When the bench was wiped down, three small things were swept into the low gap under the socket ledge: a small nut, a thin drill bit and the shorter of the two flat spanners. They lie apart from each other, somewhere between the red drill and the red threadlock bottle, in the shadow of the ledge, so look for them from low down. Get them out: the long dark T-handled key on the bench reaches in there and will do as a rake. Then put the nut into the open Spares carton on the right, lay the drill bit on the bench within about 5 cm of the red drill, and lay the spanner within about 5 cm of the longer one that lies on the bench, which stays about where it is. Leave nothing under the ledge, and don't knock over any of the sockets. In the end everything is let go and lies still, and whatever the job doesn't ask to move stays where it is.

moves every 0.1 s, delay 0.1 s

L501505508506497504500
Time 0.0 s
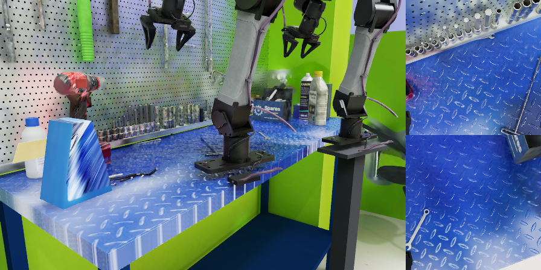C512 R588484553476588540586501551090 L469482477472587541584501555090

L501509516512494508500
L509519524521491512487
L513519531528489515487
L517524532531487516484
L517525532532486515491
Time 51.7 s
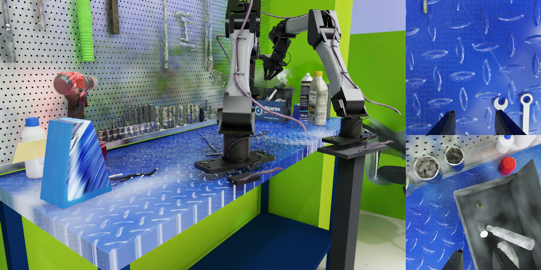C512 R577507617476585546586496552020 L535538547500596529600499503027

L469515546502506500500
L475515538501505500500
L486524529500504499500
L493532527501502499500
L497542517498501499500
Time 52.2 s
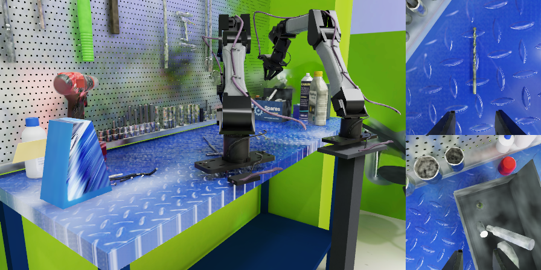C512 R577507617476585546586496552020 L523539567500592538600500500027

L499547511496501499500
L499538506496501499500
L499526505
L499517505
L499514505
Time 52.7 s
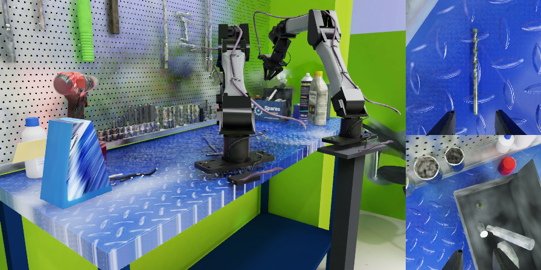C512 R577507617476585546586496552020 L523547568500593535600501500027

L499516504
L499517503
L499516502
L498512501
L499505500
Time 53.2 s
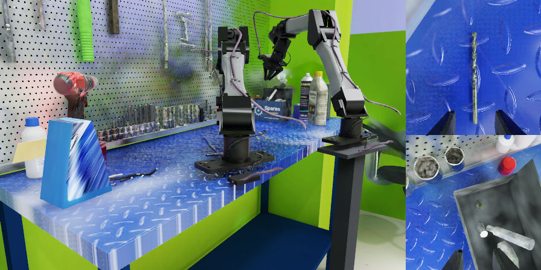C512 R577507617476585546586496552020 L523550569500594535600500499027

hold
L500498501
L501498501
hold
hold
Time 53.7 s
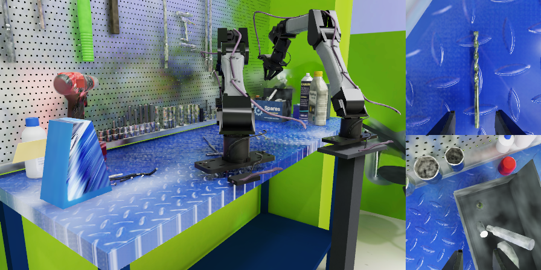C512 R577507617476585546586496552020 L523550570501594535600499499027

hold
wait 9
L501506498496500500500
L501510497493499500500
L501513501496499500500
L500516501498500500500
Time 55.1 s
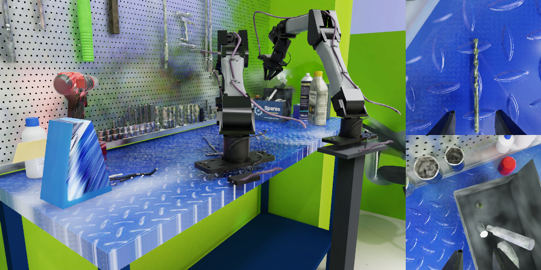C512 R577507617476585546586496552020 L523551571501594534600499499027

L500517498
L500517498
L500519497
L500516498499499500500
L500512499499500500496
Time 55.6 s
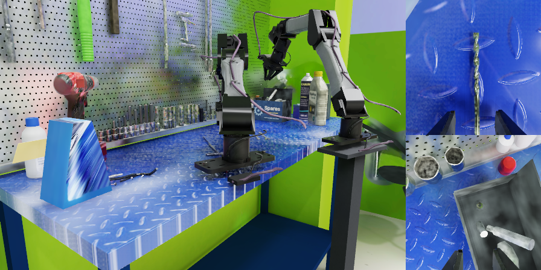C512 R577507617476585546586496552020 L523555570501595532600500499027

L500510499
L500510498
L500509498
L500510498499499500495
L500510497499499500495
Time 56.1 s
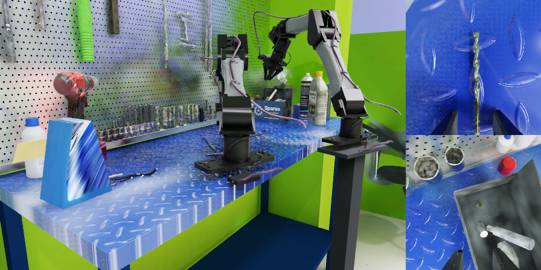C512 R577507617476585546586496552020 L523556571501595532600499499023

L500510496498500500493
L500510496498499500495
L500509496498499500493
L500509496498499500495
L500509496498500500495
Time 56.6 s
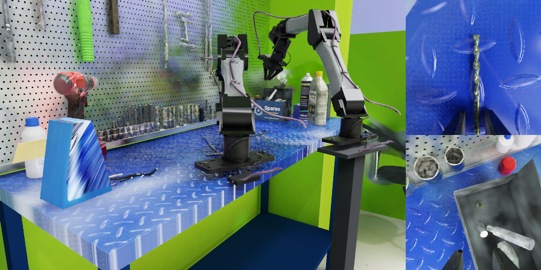C512 R577507617476585546586496552020 L523556571501594533600500499012

L499509495
L500508495497500500492
L500507495497500500494
L501505494497500499500
L501504494497500499500
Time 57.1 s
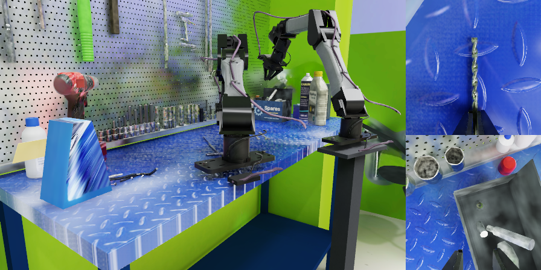C512 R577507617476585546586496552020 L522556572500594534600500500003

L501499493497500499500
L501494491497500499498
L500482483496500500499
L500470475495501500498
L495460474499496499498
L489451478504491499498
L480449480511480499498
L471447484518471499498
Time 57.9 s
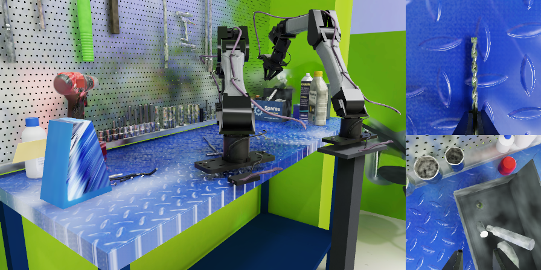C512 R577507617476585546586496552020 L522555561499596526600500504003

L462452477520464499498
L456456473520461499498
L455461468519460499498
L455464465518460500498
L456467463517461501498
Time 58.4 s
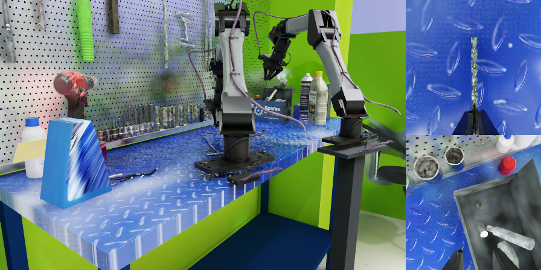C512 R577507617476585546586496552020 L508550537486594530587497548003

L456468461517461501498
L456470460516462501498
L456472458515462502498
L457473457514462502498
L457476455513462502498
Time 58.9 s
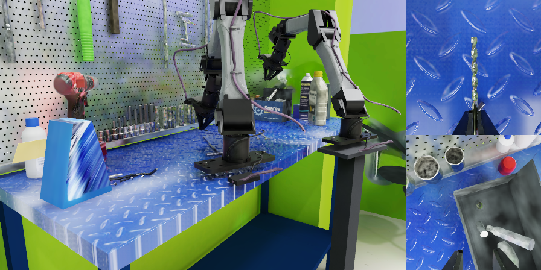C512 R577507617476585546586496552020 L496548516474592528560493580003

L457477453512463502498
L457479452512463503498
L459480451511464503498
L460482450510464502498
L460482450510465502498
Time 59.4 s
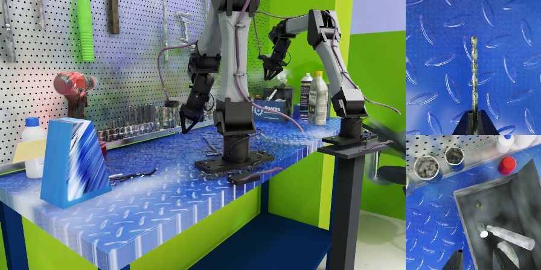C512 R577507617476585546586496552020 L482547493463591520517486597003

L460484449509465502498
L462485449508466502498
L462485449508467502498
L462485449508467502498
L463486449508467502498
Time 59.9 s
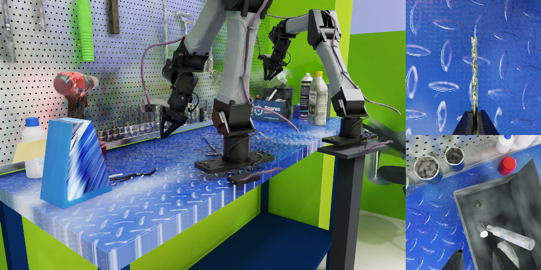C512 R577507617476585546586496552020 L467546469457590506466478591003

L462486451509468502498
L462487451508468502498
L462487453508470502498
L461487457507472503498
L459490470506479505498
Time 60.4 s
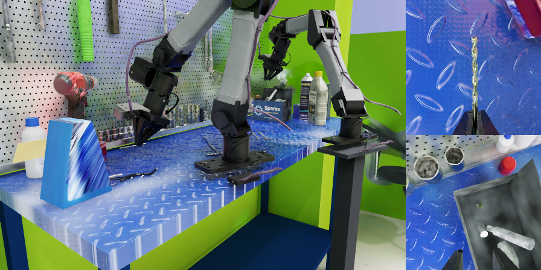C512 R577507617476585546586496552020 L456547449459591493431474568003

L457492481505486508498
L465500491503493507498
L471506495502497505498
L477499500501499505498
L481492502501501506498
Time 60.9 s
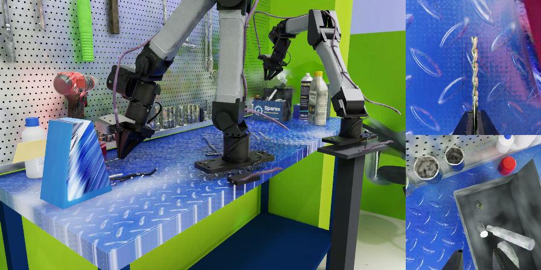C512 R577507617476585546586496552020 L448553440463592488420475554003

L483484503501501507498
L484483503501501507498
L486484502501501506498
L487484502501501506498
L488485501501501505498
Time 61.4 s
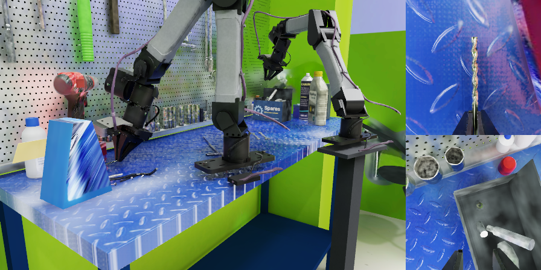C512 R577507617476585546586496552020 L446554441462592488420474554003

L491487501501501504498
L494491501500500503498
L499497501
hold
hold
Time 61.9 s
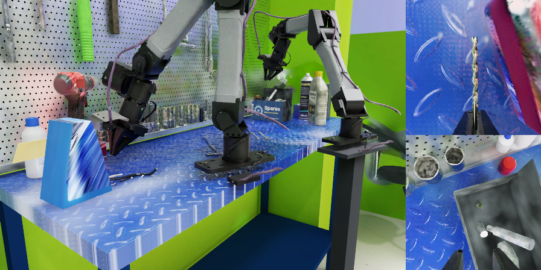C512 R577507617476585546586496552020 L443550441458590489422469554003

hold
hold
L501501499
L501501498
L501501498
L501501498
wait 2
L496505500501495501498
L490508499501490503498
L488513500501489502498
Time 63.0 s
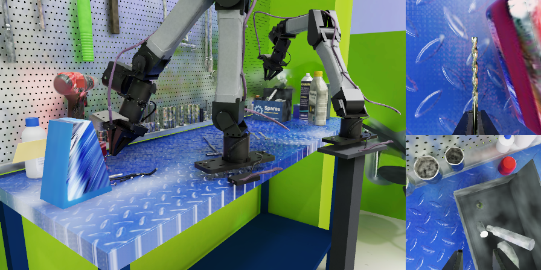C512 R577507617476585546586496552020 L443551441457590488421469552003

L488515501501489502498
L493514502501494501498
L498513502500499500498
L500511502
L502512501
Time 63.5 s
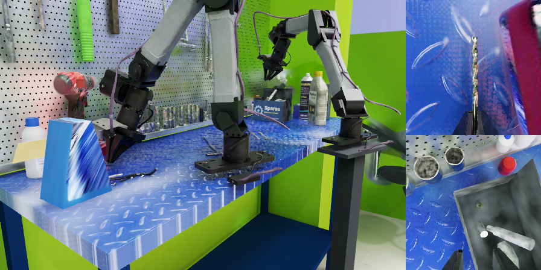C512 R577507617476585546586496552020 L441555441458589485416469545003

L504512500
L505511499499501497498
L504508500499501497514
L503507500499501498508
L502505501499501498512
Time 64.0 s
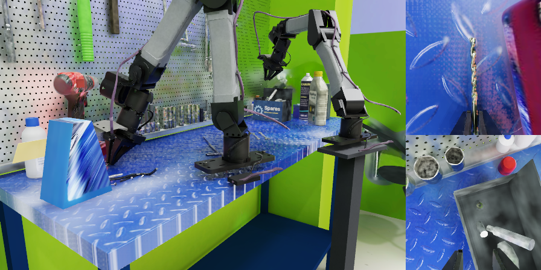C512 R577507617476585546586496552020 L441556440458590485416469545009

L501504501499501498505
L507495498499501496500
L514486495498501494500
L523470495498500493500
L529457496498499494500
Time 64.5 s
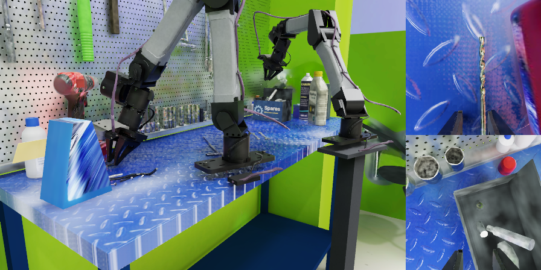C512 R577507617476585546586496552020 L443554440461591483415472545017

L534449503497498496500
L539449509497496496500
L531457515499499498500
L521465516500500500500
L513482507
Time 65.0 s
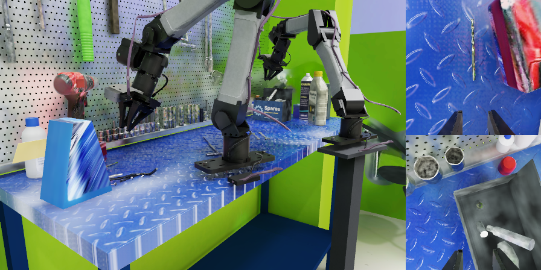C512 R577507617476585546586496552020 L452533445458590485417469546017

L508493502
L505500497499499497500
L502499498
hold
hold
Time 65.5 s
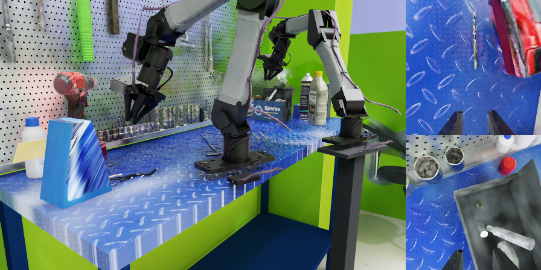C512 R577507617476585546586496552020 L454530446459590484417470546017

hold
hold
hold
hold
hold
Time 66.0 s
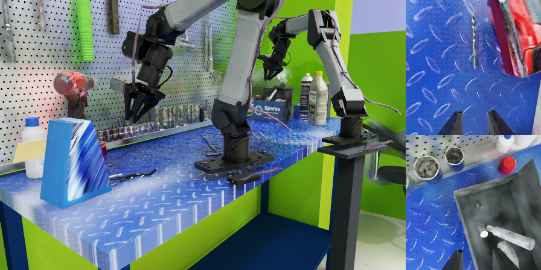C512 R577507617476585546586496552020 L454529447459590484417470546017

hold
hold
hold
hold
hold
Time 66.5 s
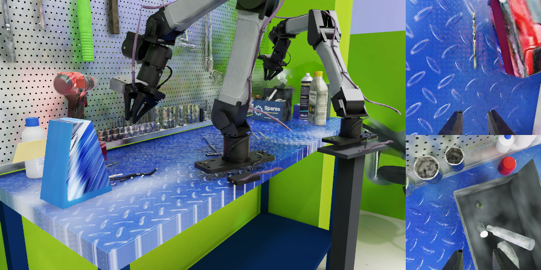C512 R577507617476585546586496552020 L454529447459590484416470546017

hold
hold
hold
hold
hold
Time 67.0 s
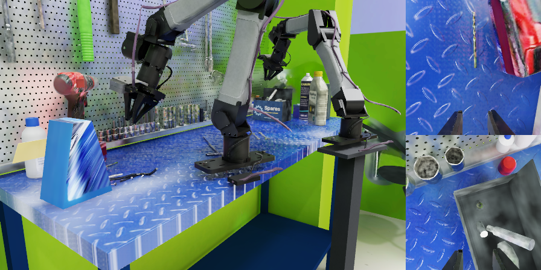C512 R577507617476585546586496552020 L454530447460590484416470546017

done
